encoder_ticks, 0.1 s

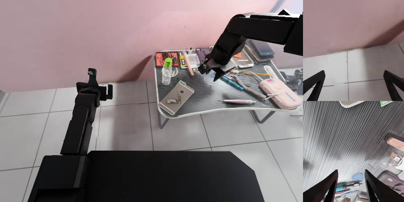R joints -77 30 99 -62 -7 70 8, 614 -236 39, -1 1 -100, 86 51 -1, 45. L joints 5 -10 0 85 0 1 -35, 602 285 -20, 82 12 -56, 3 -98 -17, 100. Torso joints 340. Base. Camera 218 25 503, 50 1 -87, 0 -100 -1
1177,2390,3180,1339,1973,2849,2143,45,2109,1937,2046,3019,2046,2058,1645,100,340,0,0,2048

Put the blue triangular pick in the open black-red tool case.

1165,2385,3210,1350,2061,2834,2031,46,2109,1937,2046,3019,2046,2058,1645,99,340,0,0,2048
